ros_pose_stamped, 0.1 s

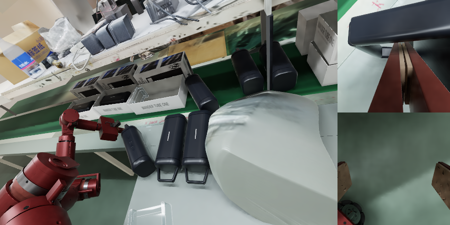R 448 -409 -231, 36 0 -93, 2 -100 0, 74. L 415 775 82, 49 -19 -85, -38 -92 -1, 0. Base. Head 46 56. Camera 341 46 628, 33 68 -66, 59 -69 -42
right_pose: {position: {x: 0.4476, y: -0.4091, z: -0.2308}, orientation: {x: -0.983, y: -0.008, z: -0.184, w: 0.000}}
right_gripper: {position: 0.0739}
left_pose: {position: {x: 0.4152, y: 0.7749, z: 0.0819}, orientation: {x: 0.944, y: -0.189, z: 0.268, w: 0.049}}
left_gripper: {position: 0.0000}
base: {forward: 0.0000, left: 0.0000, turn_left: 0.000}
head: {pan: 0.801, tilt: 0.978}

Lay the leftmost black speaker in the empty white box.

right_pose: {position: {x: 0.4477, y: -0.4091, z: -0.2307}, orientation: {x: -0.983, y: -0.008, z: -0.184, w: 0.000}}
left_pose: {position: {x: 0.4175, y: 0.7741, z: 0.0787}, orientation: {x: 0.944, y: -0.188, z: 0.266, w: 0.053}}
head: {pan: 0.799, tilt: 0.975}
